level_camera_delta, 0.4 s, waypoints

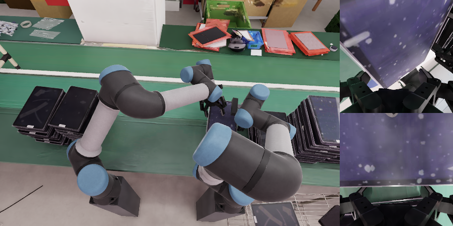R 387 907 522, 1 100 5, 22 -5 97, 85. L 252 876 548, 25 62 -74, 76 -60 -25, 85. Camera 1025, 0 84 54, 100 -1 0

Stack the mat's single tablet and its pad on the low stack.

R515465495501503500500 L520460490501504498499
